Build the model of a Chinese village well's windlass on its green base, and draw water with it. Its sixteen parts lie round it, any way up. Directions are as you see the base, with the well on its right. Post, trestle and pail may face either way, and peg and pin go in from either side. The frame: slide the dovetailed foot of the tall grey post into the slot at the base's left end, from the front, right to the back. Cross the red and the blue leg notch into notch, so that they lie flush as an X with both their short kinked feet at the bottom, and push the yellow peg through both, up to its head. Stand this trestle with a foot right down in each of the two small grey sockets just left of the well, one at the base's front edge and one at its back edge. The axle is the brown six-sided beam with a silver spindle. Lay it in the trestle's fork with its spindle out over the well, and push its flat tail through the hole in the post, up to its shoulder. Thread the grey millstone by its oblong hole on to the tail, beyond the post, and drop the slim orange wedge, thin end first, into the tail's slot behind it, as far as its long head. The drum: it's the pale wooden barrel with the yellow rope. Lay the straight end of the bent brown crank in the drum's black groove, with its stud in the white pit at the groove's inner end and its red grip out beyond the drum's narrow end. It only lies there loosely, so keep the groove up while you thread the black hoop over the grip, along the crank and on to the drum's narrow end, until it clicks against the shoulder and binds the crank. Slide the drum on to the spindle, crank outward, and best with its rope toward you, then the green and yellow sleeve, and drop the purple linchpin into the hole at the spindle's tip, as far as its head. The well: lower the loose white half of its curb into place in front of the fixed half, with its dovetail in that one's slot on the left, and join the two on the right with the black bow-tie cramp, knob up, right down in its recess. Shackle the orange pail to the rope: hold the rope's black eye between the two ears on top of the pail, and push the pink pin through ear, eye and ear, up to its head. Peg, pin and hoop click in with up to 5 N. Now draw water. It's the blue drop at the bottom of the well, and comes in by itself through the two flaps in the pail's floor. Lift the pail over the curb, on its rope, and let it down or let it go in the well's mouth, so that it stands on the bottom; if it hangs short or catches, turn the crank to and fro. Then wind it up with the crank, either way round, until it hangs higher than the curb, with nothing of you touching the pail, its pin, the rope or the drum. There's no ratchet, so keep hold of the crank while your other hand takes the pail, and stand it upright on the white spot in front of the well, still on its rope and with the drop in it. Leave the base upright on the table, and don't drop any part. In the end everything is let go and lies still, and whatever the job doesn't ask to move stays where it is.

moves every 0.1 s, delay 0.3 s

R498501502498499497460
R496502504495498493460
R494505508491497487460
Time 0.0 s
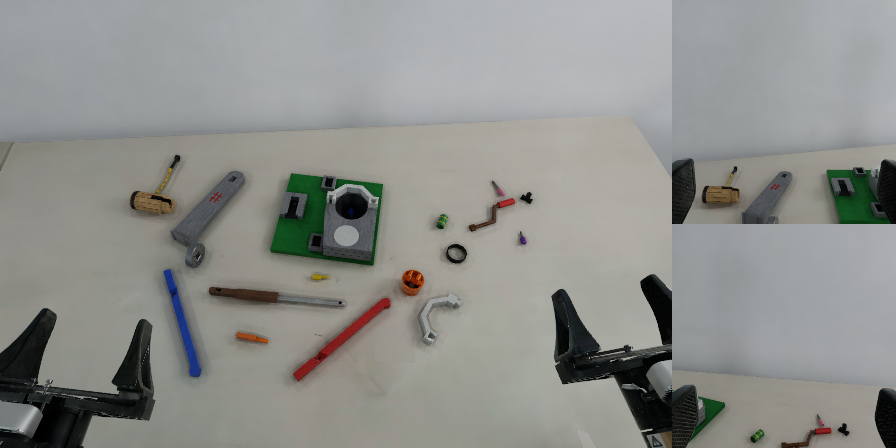C556 R573611307485492599599498515100 L436611297510494599599504490100

R493505510489496482460
R491506512489495479468
R491507512488494478485
R490507512488494478500
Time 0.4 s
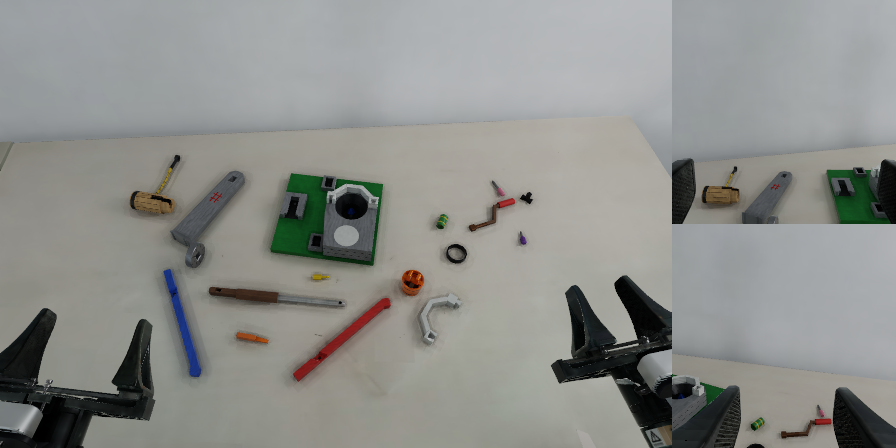C556 R572612308482499598598492517044 L436611297510494599599504490100

R491508512489493477500
R490509512489493477500
R490509512489492477500
R490509512490491477500
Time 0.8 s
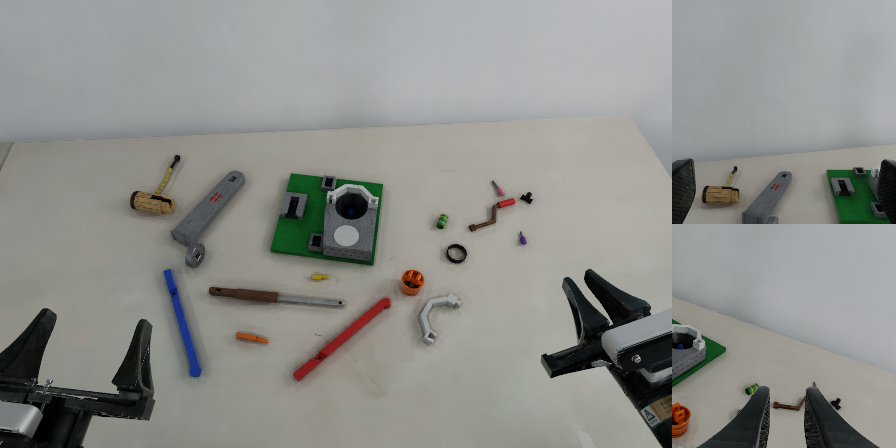C556 R568615312478516596593473526021 L436611297510494599599504490100

R490510512490491477500
R490510512491490477500
R490510511491490478500
R489511511491489479500
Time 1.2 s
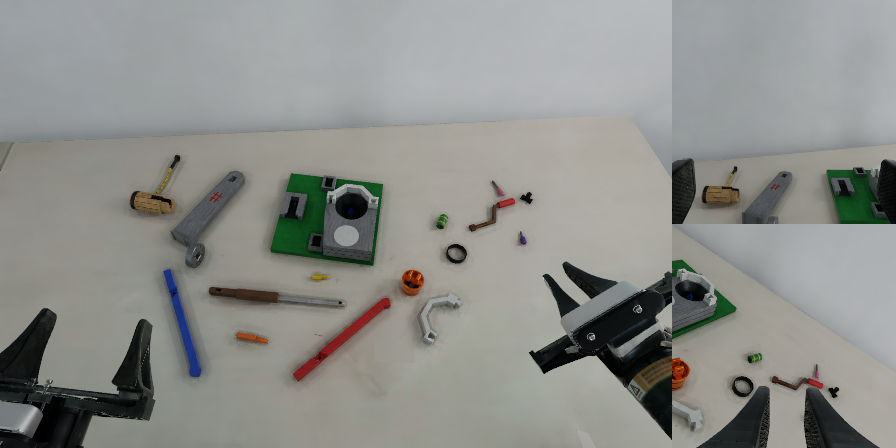C556 R564619316475535590578452540021 L436611297510494599599504490100

R488512510490489479500
R488512510490489480500
R488512510491489480500
R488513510492488479500
